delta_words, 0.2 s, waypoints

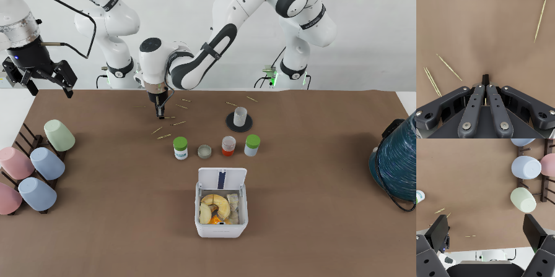R -383 518 512, 0 100 -1, -100 0 8, 88. L -171 874 752, -1 100 0, -12 0 99, 1. Camera 889, 2 81 59, 100 -2 0

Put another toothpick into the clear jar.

L right 27 up 60 away 1 tipaway 1 cw 4 tipleft 9 close 1
